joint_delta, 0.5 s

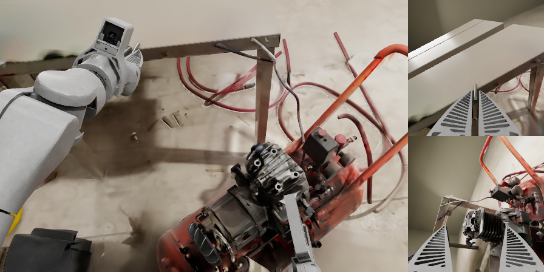R joints -44 -12 -59 -82 92 41 -10, 589 67 665, 94 23 -25, -16 -34 -93, 118. L joints -2 45 43 -66 -39 43 1, 830 456 823, 81 15 -57, -8 -93 -36, 11. Camera 363 142 1353, 47 19 -86, 21 -97 -10

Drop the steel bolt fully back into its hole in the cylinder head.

R547451468375345454207502 L377591760378760459239495
